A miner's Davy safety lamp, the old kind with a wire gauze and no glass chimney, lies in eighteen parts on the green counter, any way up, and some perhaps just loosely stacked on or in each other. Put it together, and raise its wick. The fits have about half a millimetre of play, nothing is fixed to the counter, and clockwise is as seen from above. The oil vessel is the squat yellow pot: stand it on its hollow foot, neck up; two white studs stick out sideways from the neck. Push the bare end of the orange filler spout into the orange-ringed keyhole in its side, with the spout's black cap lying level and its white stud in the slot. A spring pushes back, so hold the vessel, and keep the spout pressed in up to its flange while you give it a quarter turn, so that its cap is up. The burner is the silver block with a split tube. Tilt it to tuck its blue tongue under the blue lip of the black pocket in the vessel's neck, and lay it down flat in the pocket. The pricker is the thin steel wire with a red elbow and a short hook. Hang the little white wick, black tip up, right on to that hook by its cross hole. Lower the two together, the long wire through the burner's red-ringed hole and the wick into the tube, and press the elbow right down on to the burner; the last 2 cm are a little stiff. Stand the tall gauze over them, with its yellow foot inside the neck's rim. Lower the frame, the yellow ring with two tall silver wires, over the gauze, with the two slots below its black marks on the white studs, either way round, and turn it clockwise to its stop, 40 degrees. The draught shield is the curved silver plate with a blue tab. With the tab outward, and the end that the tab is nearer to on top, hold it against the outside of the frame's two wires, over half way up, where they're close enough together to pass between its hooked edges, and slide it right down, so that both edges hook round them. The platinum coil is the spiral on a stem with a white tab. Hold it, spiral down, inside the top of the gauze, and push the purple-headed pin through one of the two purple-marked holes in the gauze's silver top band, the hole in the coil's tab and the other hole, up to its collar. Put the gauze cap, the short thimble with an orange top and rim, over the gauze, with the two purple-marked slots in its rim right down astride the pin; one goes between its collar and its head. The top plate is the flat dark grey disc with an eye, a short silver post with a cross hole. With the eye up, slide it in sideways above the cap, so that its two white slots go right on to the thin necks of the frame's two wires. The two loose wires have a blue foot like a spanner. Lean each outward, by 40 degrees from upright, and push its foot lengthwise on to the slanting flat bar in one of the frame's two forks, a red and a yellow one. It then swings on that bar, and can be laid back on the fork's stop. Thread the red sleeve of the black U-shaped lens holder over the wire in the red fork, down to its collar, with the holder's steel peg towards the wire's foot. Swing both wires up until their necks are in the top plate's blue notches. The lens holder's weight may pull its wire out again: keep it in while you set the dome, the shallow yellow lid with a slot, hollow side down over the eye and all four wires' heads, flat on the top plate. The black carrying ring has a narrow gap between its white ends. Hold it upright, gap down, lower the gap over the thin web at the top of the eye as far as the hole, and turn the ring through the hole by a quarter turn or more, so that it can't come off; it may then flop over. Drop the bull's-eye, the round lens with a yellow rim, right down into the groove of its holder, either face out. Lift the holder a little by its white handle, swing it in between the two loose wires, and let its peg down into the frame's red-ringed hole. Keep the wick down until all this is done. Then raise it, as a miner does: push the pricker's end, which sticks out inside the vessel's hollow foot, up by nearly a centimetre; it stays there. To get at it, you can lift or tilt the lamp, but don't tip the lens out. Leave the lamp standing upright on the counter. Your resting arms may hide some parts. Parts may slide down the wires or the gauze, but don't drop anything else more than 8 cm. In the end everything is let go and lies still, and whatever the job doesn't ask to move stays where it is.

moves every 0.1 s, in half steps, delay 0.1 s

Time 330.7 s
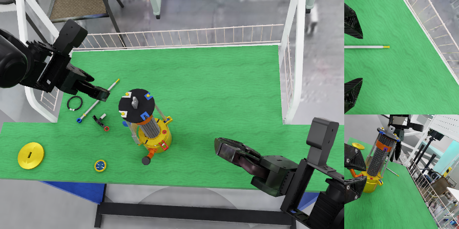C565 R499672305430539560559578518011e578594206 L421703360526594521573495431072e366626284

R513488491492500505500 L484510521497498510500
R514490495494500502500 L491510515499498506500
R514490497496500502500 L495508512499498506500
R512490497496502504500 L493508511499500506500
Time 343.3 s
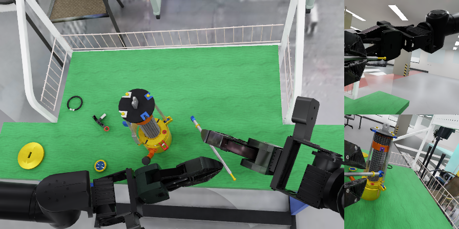C565 R489676311423539551552585513019e576610213 L501672292597498523505599485007e358640271

R493506507
hold
hold
hold
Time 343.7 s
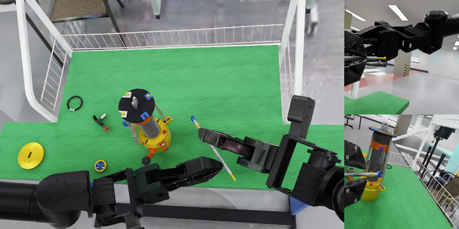C565 R488676312423539551552585513019e576611213 L501672292597498523505599485007e358640271

hold
R502502500500498500481
R500500500500498500481
R500498500500500500488
R500498500500500500495
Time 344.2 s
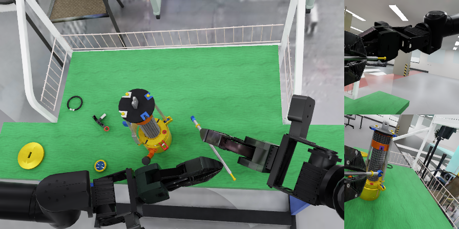C565 R488677312423539550552585513007e576611214 L501672292597498523505599485007e358640271

R500500500500500500495
R500500500500500500495
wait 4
L500500500500500500514
L500500500500500500509
L500500500500500500506
hold
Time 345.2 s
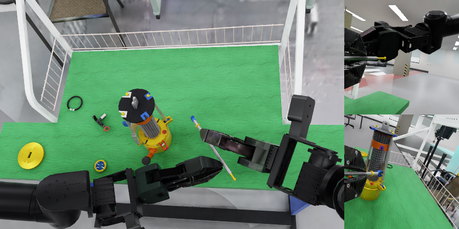C565 R488677312423539550552585513007e576612214 L501672292597498523505599485014e358640271

hold
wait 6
R486510499492498497494 L477500494500500500540
R472520496485498491494 L453500488500500500540
R460518497479496488494 L443502489500500502540
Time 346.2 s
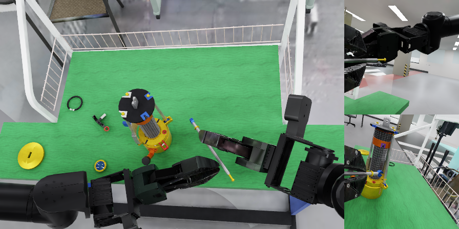C565 R485680311425547546556583506007e575615217 L494673291597499523505599486046e353638269

R455518494475492484494 L447498486498500500534
R462514497475492484494 L450476504484504501522
R468512497475494484494 L453460520472510502513
R482508498485496489494 L474462524486506499505
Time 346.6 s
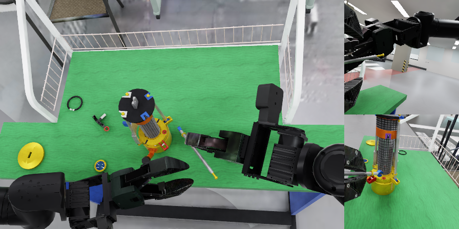C565 R478684310429562533565576494007e572621223 L485669291598502519503596474074e345632267

R484506497487496491495 L472470524484504501500
R483516493479496486494 L460466525470506504500
R480508496483496489494 L468466531482504501500
R482510496483496489494 L468470527480504502500e479480490
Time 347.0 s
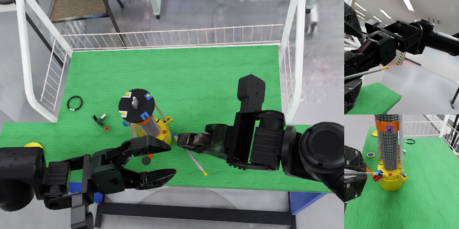C565 R474686308434572522571569487007e567625232 L479662296599507514500590457074e339624266

R479516490477494486495 L456472532468506505500e475474486
R481510494485496491494 L465476533480502502500
R481510494485498489494 L467480533480502504500
R475516486474496482495 L457478536468504505500
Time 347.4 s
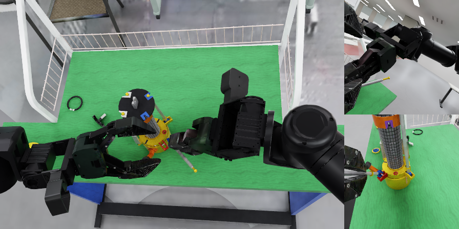C565 R472688307440579511577561480007e563627238 L472658300599511509496581442074e335620264

R473508490483496489495 L465480537482500503500
R492502501 L467486533480500504500
R504504502 L455482538468504505500
L465488537480500504500
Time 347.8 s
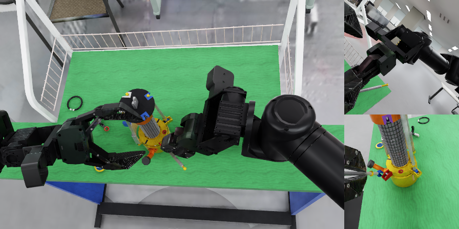C565 R468689306444583504580556477007e560629243 L464654307599515504493567426074e334616264

L467492537480500506500
L457494540468502507500
L450496554467500509500
L454504548465502509500
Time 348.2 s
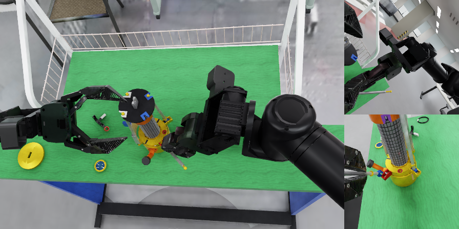C565 R468689306444583504580555477007e560629243 L455652316598520498488547413074e333613264

L459514544463500509500
L463522541463500509500e509508509
L480514524480500506500e506510503
L488518519482500503500
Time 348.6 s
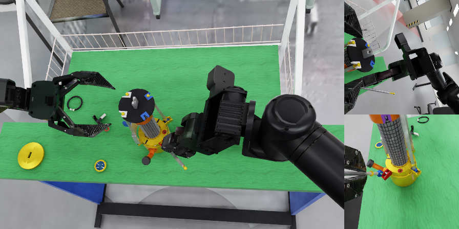C565 R468689306444583504580555477007e560629243 L449655322597524492486527405074e335613266

Re498508496 L487526513474500506500
Re498510496 L487528517476500506500
L493524509482500503500
L499522506486500503500
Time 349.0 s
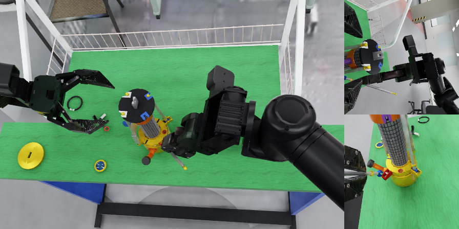C565 R468689306444583504580555477007e559630243 L448659324596525489485513402074e336614268

L498520502488500503500
L498518502488500503500
L498518500488500503500
L498518502488500503500
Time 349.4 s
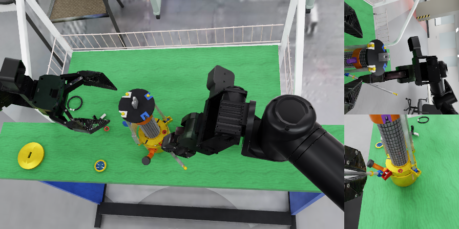C565 R468689306444583504580555477007e559630243 L448663325595526486484504401074e338615270

L498518502490500503500
L498512500
L500506498
hold
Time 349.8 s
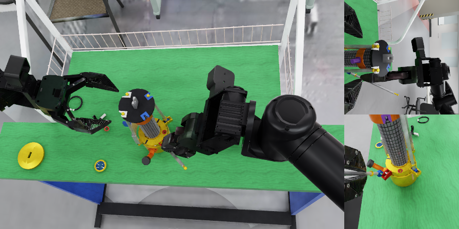C565 R468689306444583504580555477007e559630243 L448664325595527485484501401074e339616270

hold
hold
hold
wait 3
L508504499498500500490
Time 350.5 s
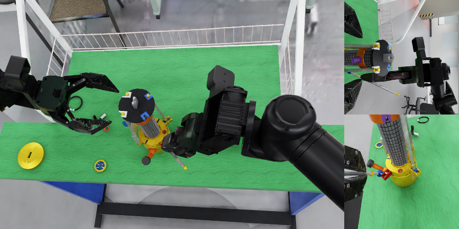C565 R468689306444583504580555477007e559630243 L448665325595527485484501401074e339616270

L516508499498500500490
L518508497500500500492
L508504499
L508504499
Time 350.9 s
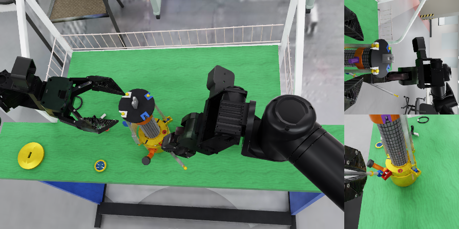C565 R468689306444583504580555477007e559630243 L451666325595526485485500401065e340617271

L512506499
L514506497
L512506499
L508504499
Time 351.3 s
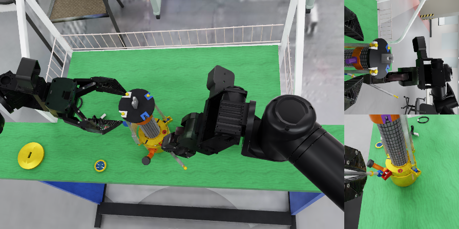C565 R468689306444583504580555477007e559630243 L453666324595526485485500401065e341617272

L504504498
hold
hold
hold
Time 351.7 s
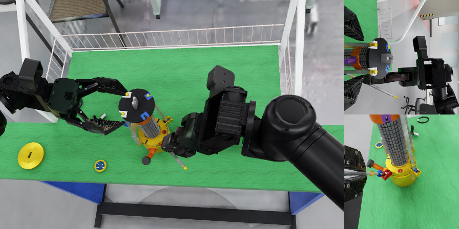C565 R468689306444583504580555477007e559630243 L453667324595527485484500401065e341617272

hold
L500500500500498500460
L500500502500498500460
L498500500500500500460
L498500500500500500460
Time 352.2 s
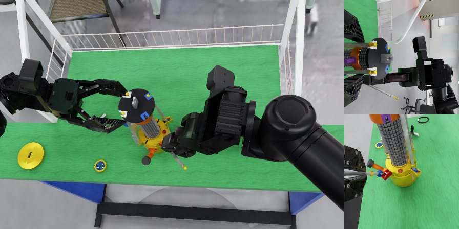C565 R468689306444583504580555477007e559630243 L454667324595526486485500401057e341617272

L498500500500500500460
L498500500500500500460
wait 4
R498500500
R496502500500498500494
R496504502500496500494
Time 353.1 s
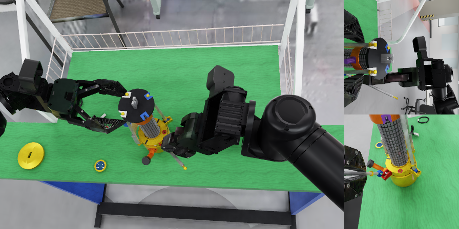C565 R468689306444583504580556478007e559630243 L453667324595526486485500401057e341617272

R498504502502496498494
R498504502
R496502500500496498494
R496502500
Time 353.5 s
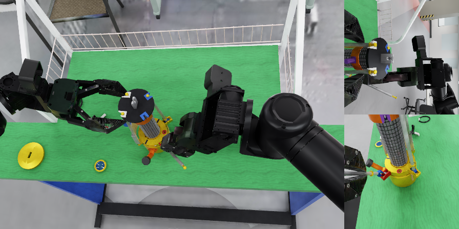C565 R467690306445583503581555480007e558631244 L453667324595526486485500401057e341617272

R496502502500496498494
R496504502
R496504502
R498506502
